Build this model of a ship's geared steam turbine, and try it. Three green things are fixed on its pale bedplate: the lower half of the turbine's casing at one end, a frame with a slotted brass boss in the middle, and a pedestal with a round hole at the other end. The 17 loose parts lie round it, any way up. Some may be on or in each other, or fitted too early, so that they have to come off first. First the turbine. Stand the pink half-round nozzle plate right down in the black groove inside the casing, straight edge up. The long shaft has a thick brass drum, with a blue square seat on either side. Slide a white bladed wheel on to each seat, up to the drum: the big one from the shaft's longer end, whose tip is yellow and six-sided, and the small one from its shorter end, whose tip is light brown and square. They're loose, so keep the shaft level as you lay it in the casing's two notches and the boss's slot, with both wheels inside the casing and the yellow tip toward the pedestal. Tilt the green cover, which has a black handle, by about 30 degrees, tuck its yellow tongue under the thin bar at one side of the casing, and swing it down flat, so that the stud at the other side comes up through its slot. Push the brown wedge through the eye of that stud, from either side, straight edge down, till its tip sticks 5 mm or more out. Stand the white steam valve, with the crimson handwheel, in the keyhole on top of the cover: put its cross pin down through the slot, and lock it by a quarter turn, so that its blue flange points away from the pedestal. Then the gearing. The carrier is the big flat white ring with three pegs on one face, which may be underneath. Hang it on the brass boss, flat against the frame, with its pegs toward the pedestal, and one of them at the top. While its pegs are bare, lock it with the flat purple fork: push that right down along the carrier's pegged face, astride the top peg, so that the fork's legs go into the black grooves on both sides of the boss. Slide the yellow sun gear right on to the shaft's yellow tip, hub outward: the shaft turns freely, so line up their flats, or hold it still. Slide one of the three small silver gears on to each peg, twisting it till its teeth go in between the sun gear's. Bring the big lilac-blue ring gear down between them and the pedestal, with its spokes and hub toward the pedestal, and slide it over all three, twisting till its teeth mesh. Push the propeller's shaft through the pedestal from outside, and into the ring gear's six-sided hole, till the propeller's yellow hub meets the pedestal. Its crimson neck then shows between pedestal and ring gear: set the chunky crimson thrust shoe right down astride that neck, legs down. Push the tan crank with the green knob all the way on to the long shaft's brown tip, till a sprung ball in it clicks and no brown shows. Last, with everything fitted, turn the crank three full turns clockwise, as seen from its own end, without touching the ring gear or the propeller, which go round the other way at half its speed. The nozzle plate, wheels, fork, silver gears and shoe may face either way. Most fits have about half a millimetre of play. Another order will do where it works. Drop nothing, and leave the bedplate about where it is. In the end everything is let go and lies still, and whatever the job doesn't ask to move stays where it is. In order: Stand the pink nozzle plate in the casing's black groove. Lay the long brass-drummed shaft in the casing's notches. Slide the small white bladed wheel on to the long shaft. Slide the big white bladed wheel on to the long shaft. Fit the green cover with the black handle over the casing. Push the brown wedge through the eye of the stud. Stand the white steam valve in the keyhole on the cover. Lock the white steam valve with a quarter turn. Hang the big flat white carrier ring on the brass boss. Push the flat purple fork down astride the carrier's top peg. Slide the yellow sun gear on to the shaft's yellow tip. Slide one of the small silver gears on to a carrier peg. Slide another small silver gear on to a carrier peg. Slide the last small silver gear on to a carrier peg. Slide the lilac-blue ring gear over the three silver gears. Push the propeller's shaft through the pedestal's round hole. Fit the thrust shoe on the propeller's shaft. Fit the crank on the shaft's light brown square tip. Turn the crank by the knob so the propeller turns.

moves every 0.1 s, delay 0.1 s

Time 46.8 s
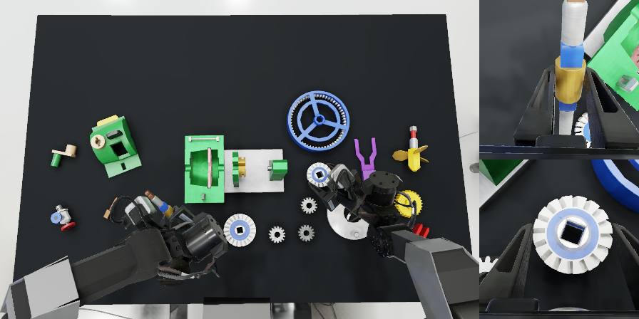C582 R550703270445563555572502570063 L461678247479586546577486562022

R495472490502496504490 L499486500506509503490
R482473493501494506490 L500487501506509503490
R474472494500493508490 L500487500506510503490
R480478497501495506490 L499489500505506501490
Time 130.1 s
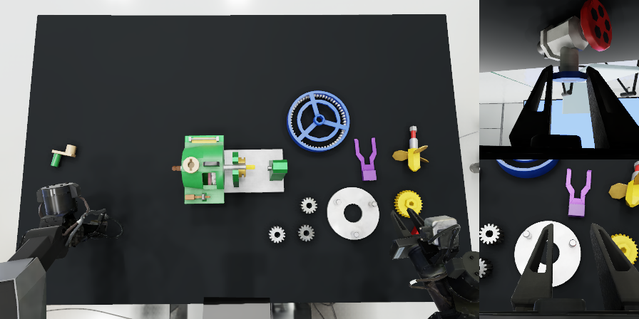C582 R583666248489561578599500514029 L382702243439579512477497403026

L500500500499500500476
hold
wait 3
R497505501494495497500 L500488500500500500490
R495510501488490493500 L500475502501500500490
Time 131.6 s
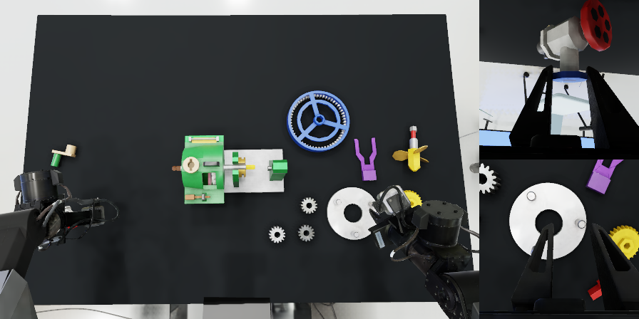C582 R575678250489589545588488545029 L391690244461592501509505400026

R483523505485487492500 L524485510506488487490
R483524505484488492500 L526485510506487487490
R484524505484488492500 L526484509505487487490
R483524505485488492500 L527484510505488487490
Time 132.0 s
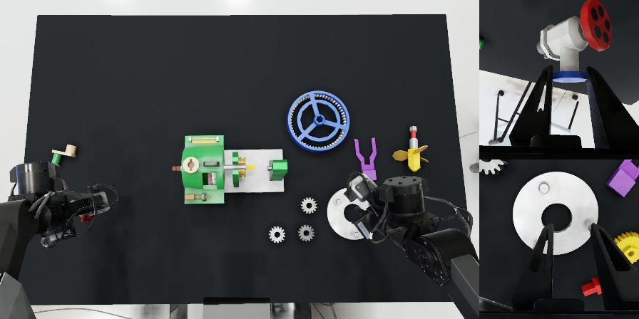C582 R570685251495597526578488561029 L401685246479598501529507405026

R485525504485488491500 L527485510505488487490
R485525504485487491500 L528485510505488487490
R486526503484488491500 L528485509506487487490
R487527502484488492500 L529484509506487487490
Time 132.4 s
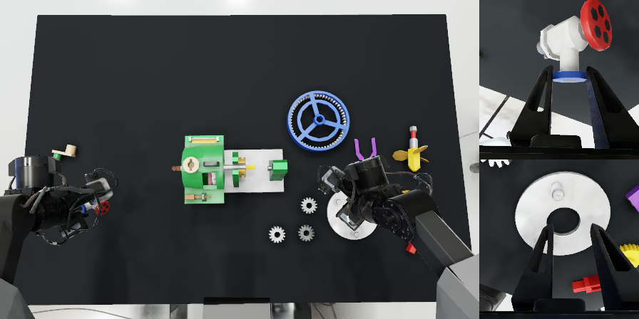C582 R565693253504600506567492574029 L412680249497600503549504413026

R492527501487489493500 L529484509506488487490
R496527500489491494500 L530483510507488487490
R498517499493495496500 L530483509507488487490
R498508500497498498500 L530483509507488486490
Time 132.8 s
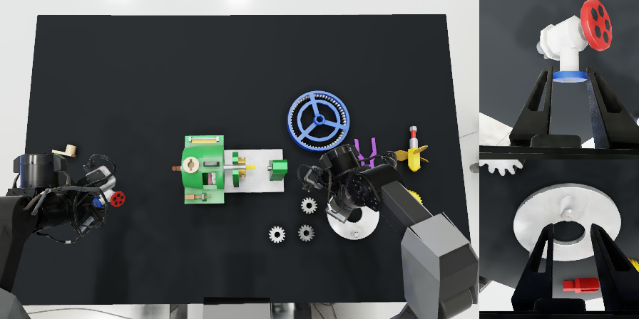C582 R563702253513599491556500583029 L423677252513599508566497425026

R498503499 L530482509507488486490
R499500500 L530483508507488487490
L530483507507488487490
L530483507507489486490
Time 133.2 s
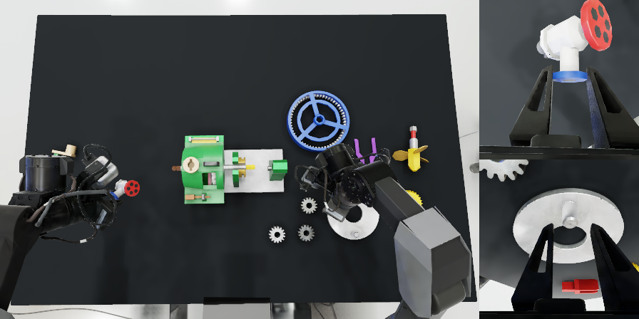C582 R563703253514598490555500583029 L434672255528594519579489439026

L530483507507489486490
L530483506507488486490
L530484505507488486490
L529483505507488486490
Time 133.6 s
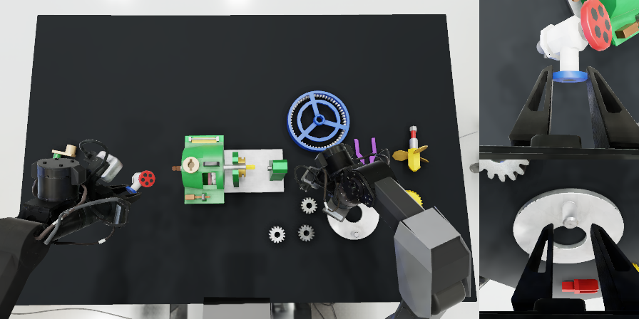C582 R563703253515598490555500583029 L445668259540586531586476454026

L527484506507488487490
L527484506507488487490
L527485505507488487490
L527485505506488486490
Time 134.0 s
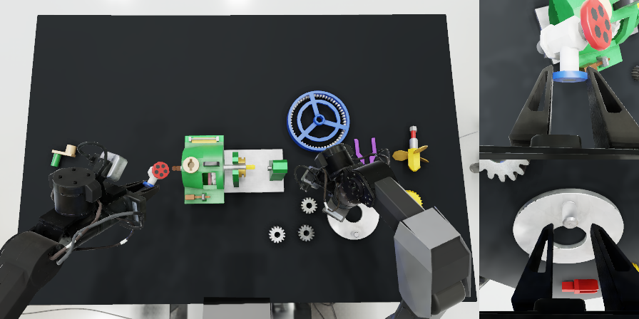C582 R563703253515598490555500583029 L454665261547578542588465468026

L526486504506488486490
L524487505507487486490
L523488504506487486490
L523490503506487486490
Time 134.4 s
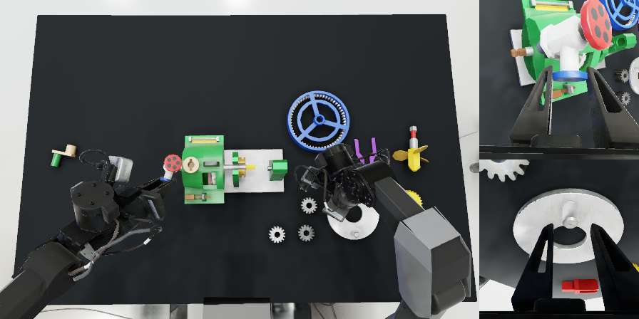C582 R563703253515598490555500583029 L465661264550564558584449484026

L521491503506487486490
L519494503505488486490
L512496501503493491490
L508501500503493492490
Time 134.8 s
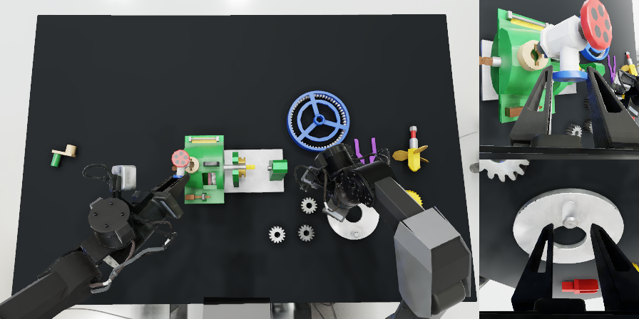C582 R563703253515598490555500583029 L471658266549552570577436494026

L505502502504490490490
L504506501503493493490
L502508500501498498490
L499506501
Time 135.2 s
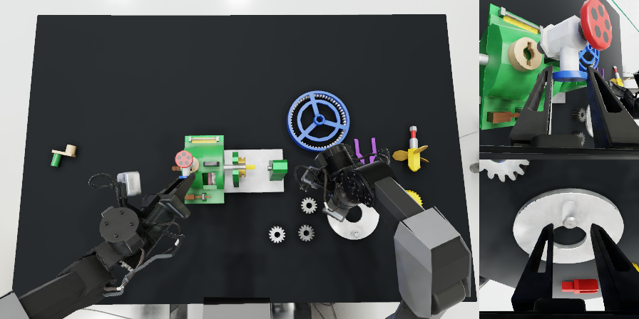C582 R563703253515598490555500583029 L474661266547545576570429499026

L498502502
L498502501
L499503501
L499501501
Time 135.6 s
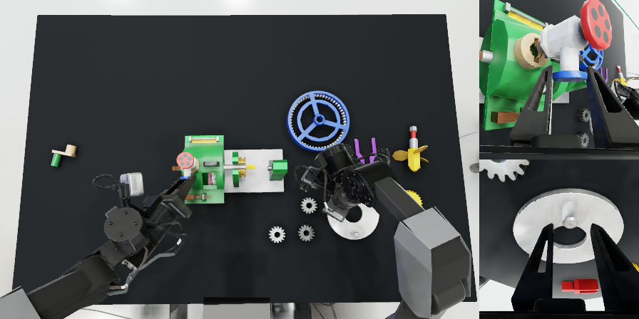C582 R563703253515598490555500583029 L474664266546546576570429500026

L499499501
L499496501
L499495501
L499495502
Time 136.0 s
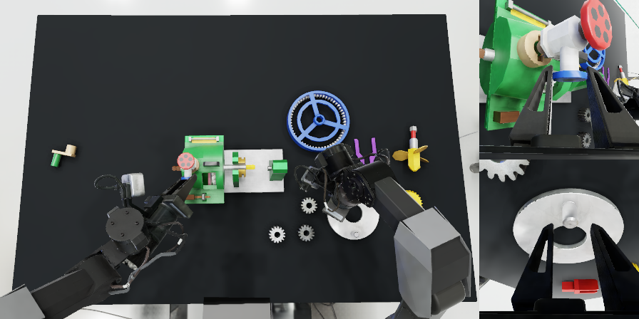C582 R563703253515598490555500583029 L474665266546546576570429500026

L499495502
L499496501
L499497501
hold
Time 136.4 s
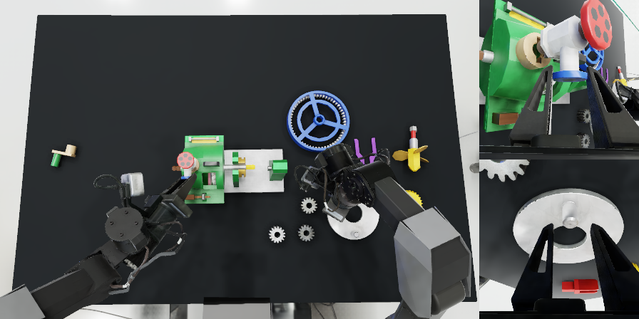C582 R563703253515598490555500583029 L474665266546545576570429500026

hold
L500500499
L500501499501501500490
L500502499
L499503499
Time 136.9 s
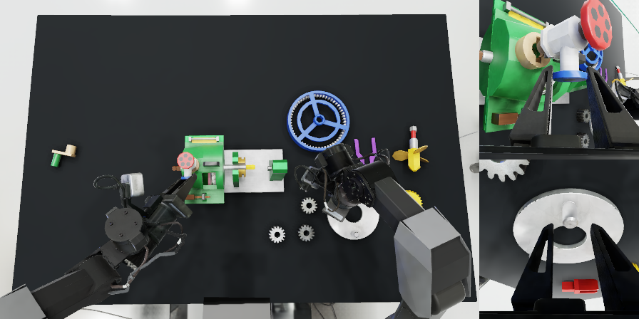C582 R563703253515598490555500583029 L474665266547545576570428499026

L499503500
L500504500
L500504500
L500504500
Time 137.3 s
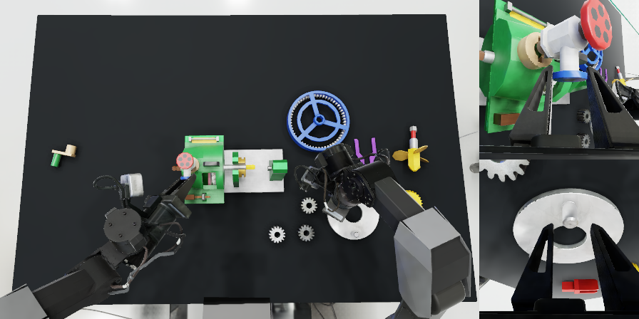C582 R563703253515598490555500583029 L474665266547544577569428499026

L500505500
L500505500
L501508499
L501509499
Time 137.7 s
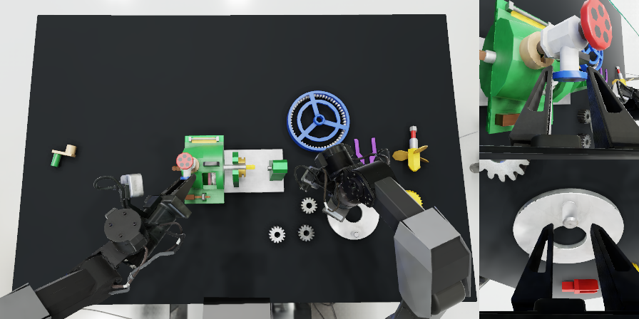C582 R563703253515598490555500583029 L474666266547543577569428498026

L500511499
L500511500
L499510500
L500508500
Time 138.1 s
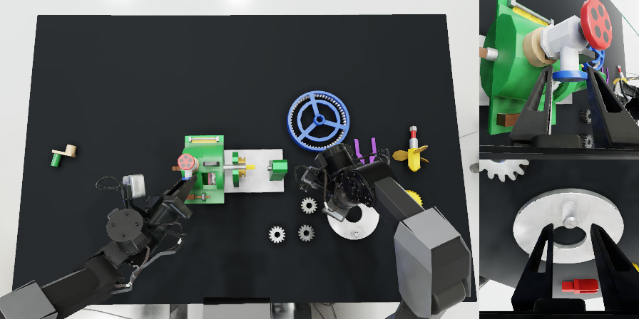C582 R563703253515598490555500583030 L474668266548543577569427498026

L500508500
L500508500
L500508500
L499506500
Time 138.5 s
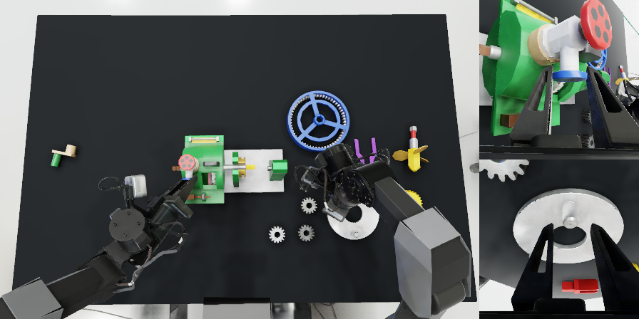C582 R563703253515598490555500583030 L474670266547543577569428498026

L499506500
L500505500
L500505500
L500505500
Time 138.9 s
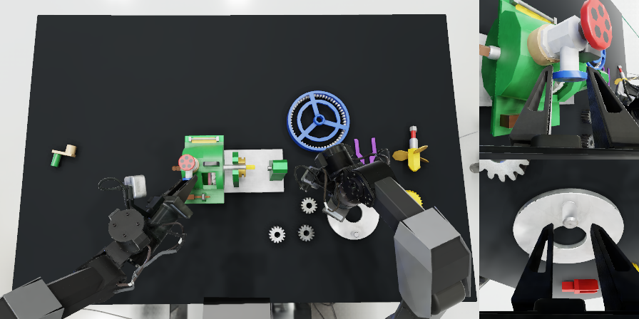C582 R563703253515598490555500583030 L474670266548543577569427498026

L500505500
L500504500
L500505500
L498502500499505501490
L497500500499510501490
L495499500499512501490
L495499500499514501490
L494500500499516501490
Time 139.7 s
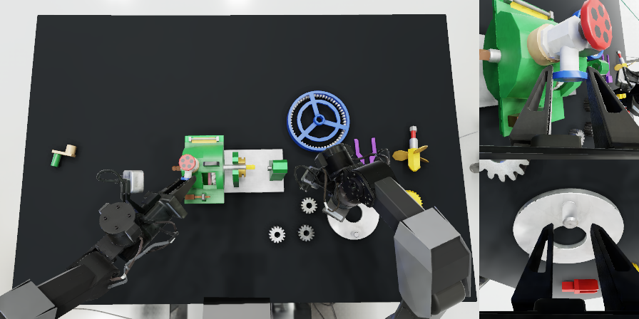C582 R563703253515598490555500583030 L473670266558543569568428488026

L494501501499517500490
L493503501498518500490
L493503502498518500490
L494503502498517501490
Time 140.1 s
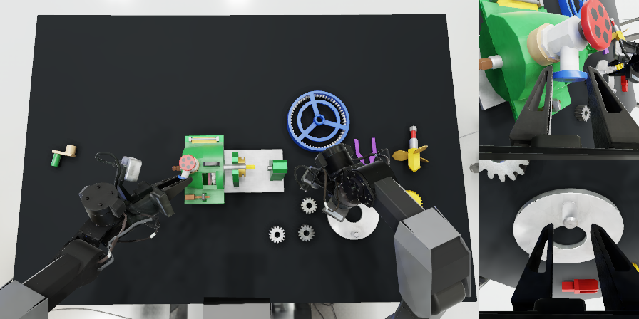C582 R563703253515598490555500583030 L471670266573544552563428471026

L494502503499517501490
L494502503498517500490
L495502503498517500490
L495502504498517500490
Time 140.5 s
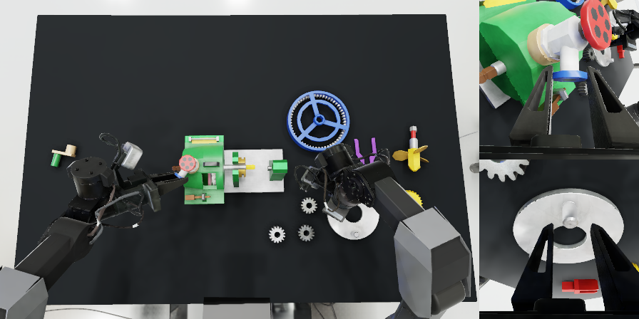C582 R563703253515598490555500583030 L470670266583544534556429457026

L495502504497517500490
L495501505497517500490
L496501505497517500490
L497501505497517499490
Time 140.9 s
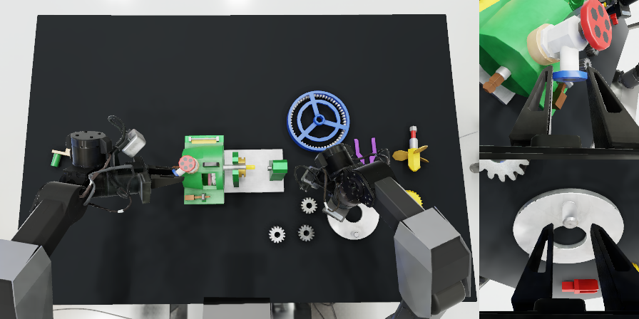C582 R563703253515598490555500583030 L468670267589545510542430442026

L498502504497510499490
L500502503496503499490
L500501502
hold
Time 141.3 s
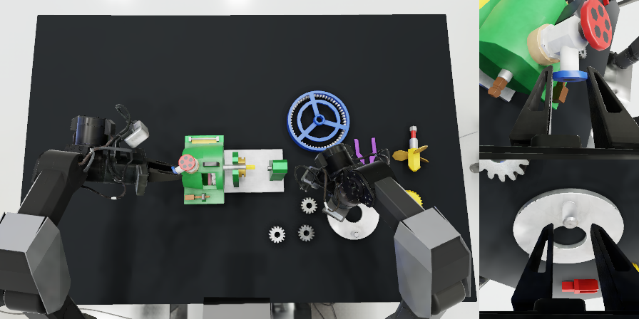C582 R563703253515598490555500583030 L467670268590544497533428439026

hold
hold
hold
L500500500500500500522
L500499500500500499522
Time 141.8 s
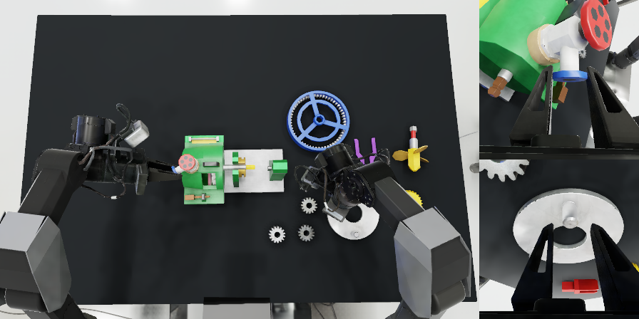C582 R563703253515598490555500583030 L467670268590544497533428440027

L500499500500500499518
L500498500
L490492500
L480487500
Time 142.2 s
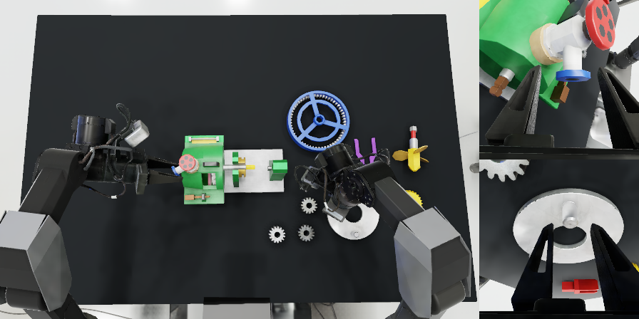C582 R563703253515598490555500583030 L467670268590544497533428439046

L483491502
L486493502504498501500
L486492500509498501500
L491492498514496502500
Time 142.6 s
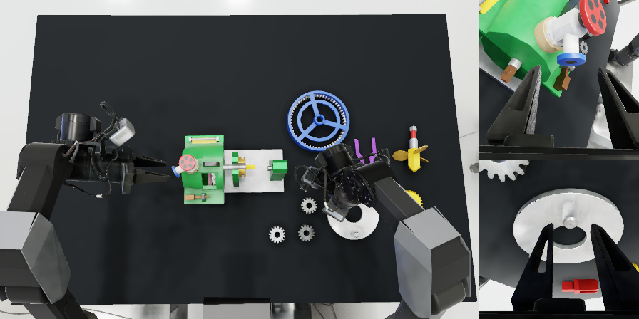C582 R563703253515598490555500583030 L460668269590544499534430437046

L498492496518496503500
L502491492520497503500
L503491492521497503500
L504492492521497503500
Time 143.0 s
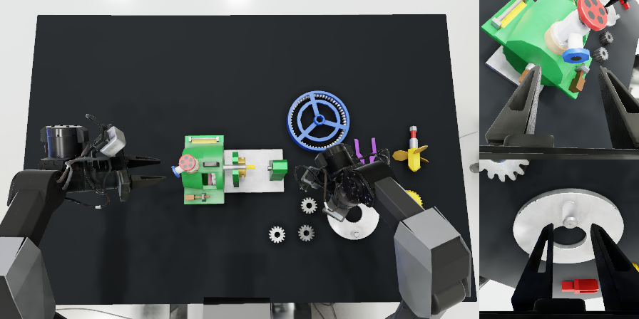C582 R563703253515598490555500583030 L459666269588545515540448424046

L504493492520497503500
L505494492520497502500
L505494492520496502500
L506495493520496503500
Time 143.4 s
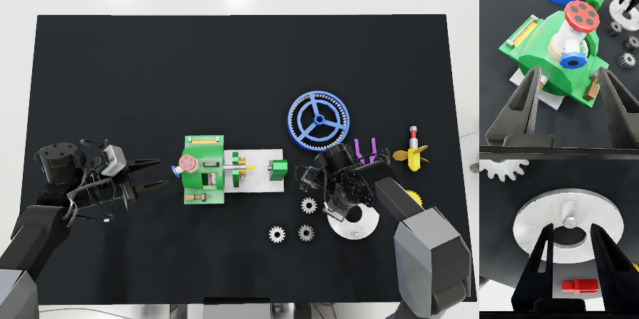C582 R563703253515598490555500583030 L460665268585543529544469416046

L506495493520497503500
L507498495515498502500
L507501497509499501500
L507502500507499501500
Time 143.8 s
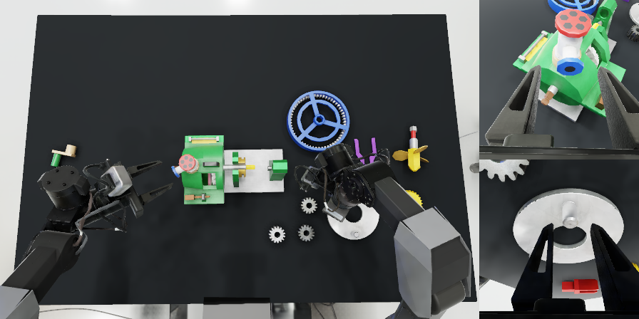C582 R563703253515598490555500583030 L462664267582536544550494413046

L506502501505499501500
L504501499
L502500498
hold
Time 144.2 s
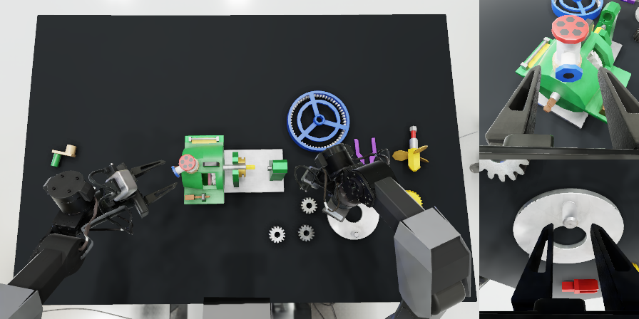C582 R563703253515598490555500583030 L463664268581534547551499414046

hold
hold
hold
hold
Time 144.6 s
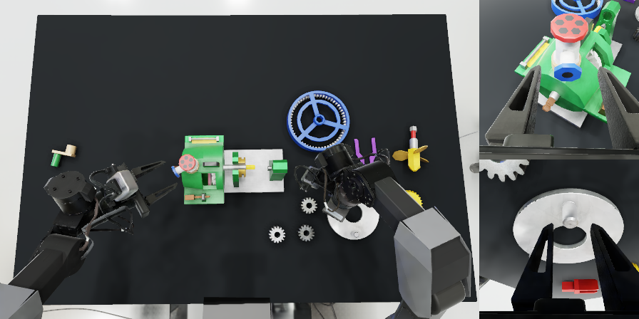C582 R563703253515598490555500583030 L463665267581534547551499414046

hold
L502501502
L505501504
L506500505501500499500
L505500504
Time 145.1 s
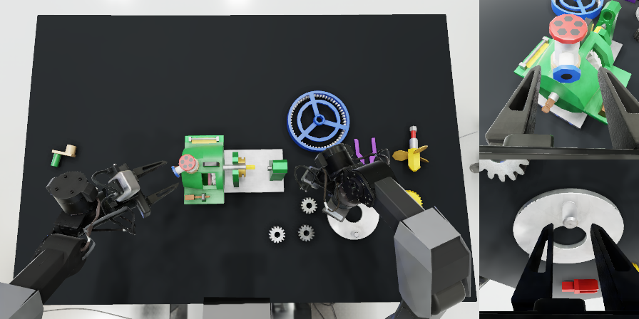C582 R563703253515598490555500583030 L464665268581534548551500414046

L505502504
L506503504
L507503505
L507503505
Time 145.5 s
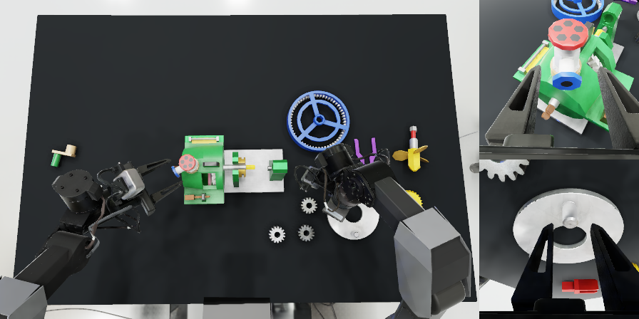C582 R563703253515598490555500583030 L466666269581534548551500414046

L507502505
L507502505
L507502505
L507503505
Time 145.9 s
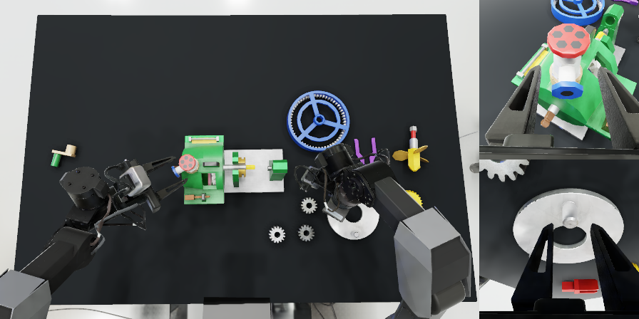C582 R563703253515598490555500583030 L469666270581534548551500414046

L507503505
L507503505
L507503505
L507503505
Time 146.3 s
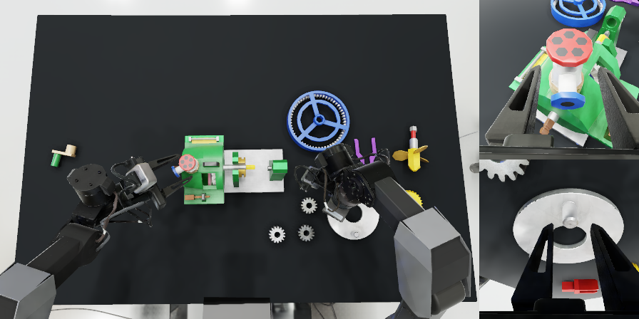C582 R563703253515598490555500583030 L471668272581534548551500414046

L507503505
L508503505
L508503505
L505501504
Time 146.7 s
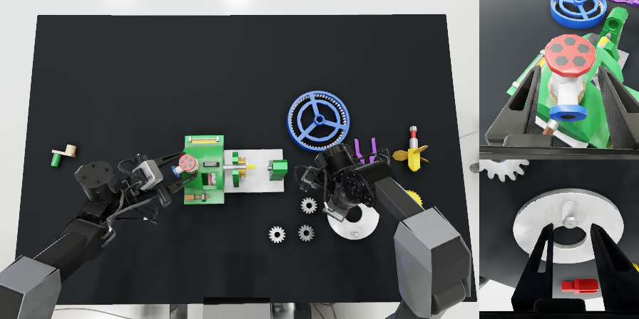C582 R563703253515598490555500583030 L474669273581534548551500414046

L502500502
hold
hold
hold
L500500501500501499460
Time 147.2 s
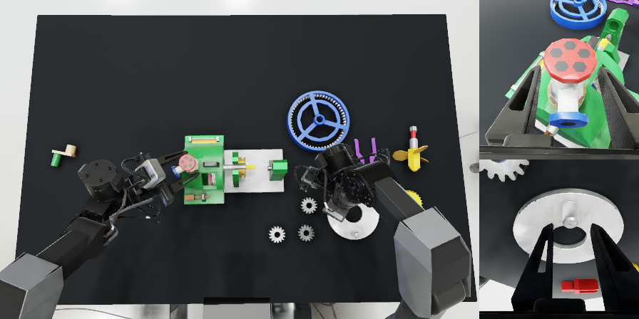C582 R563703253515598490555500583030 L474669273581534548550500414046

L500500501500501500460
L500501501500501500468
L500499500500500499476
L500500500500500500476
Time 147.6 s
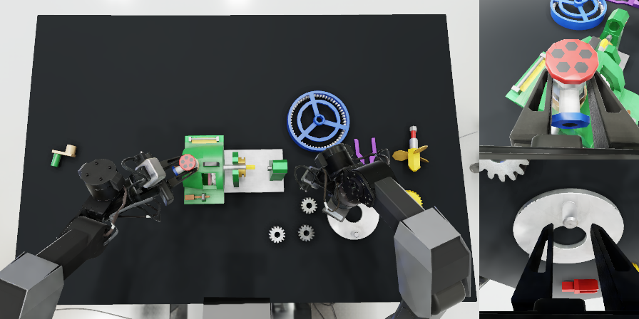C582 R563703253515598490555500583030 L474669274581534547550500414025

L500500500500501500476
hold
hold
hold
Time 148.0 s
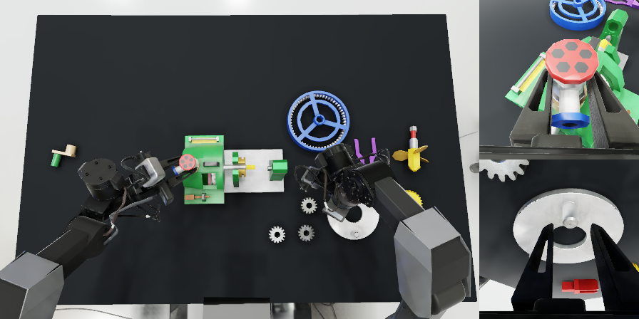C582 R563703253515598490555500583030 L474669274582533547550499413025

hold
L500499499501507500490
L499499499502513500490
L499500500500516500490
L499500500499516500490
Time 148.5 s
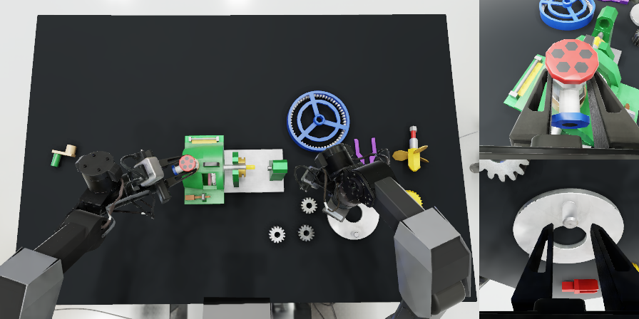C582 R563703253515598490555500583030 L475669273587533537539502408025

L499500501499515500490
L499501501499515500490
L499500501498515500490
L499500501498516499490
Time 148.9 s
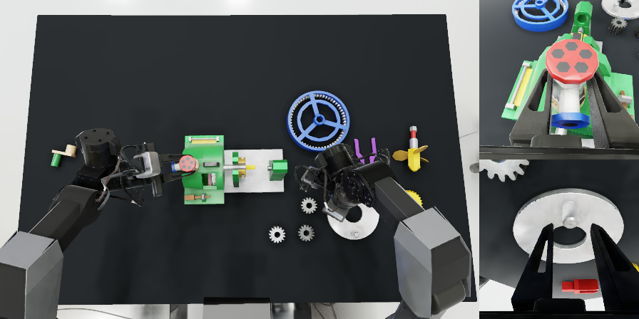C582 R563703253515598490555500583030 L475669273592533519519503402025

L499500501498516500490
L499501501497515500490
L500501501497509500490
L500501502497503499490
